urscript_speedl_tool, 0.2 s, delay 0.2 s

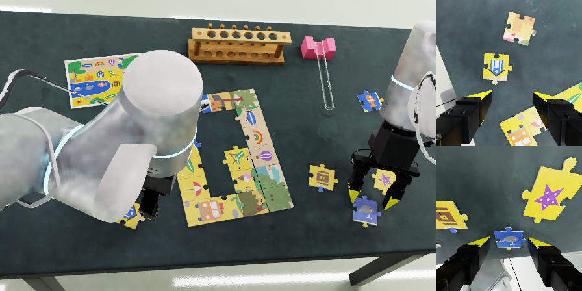R 453 824 360, -8 86 -50, 99 0 -16, 65. L -1 804 331, -1 100 1, 26 0 97, 64. Camera 850, 13 86 49, 99 -15 0

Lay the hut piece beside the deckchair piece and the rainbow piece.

speedl(in_tool([0.000, 0.000, 0.000, 0.00, 0.00, 0.00]), a=5) # right
rq_move(58) # right
speedl(in_tool([0.022, -0.030, 0.027, 0.03, -0.01, 0.03]), a=5) # left
rq_move(57) # left
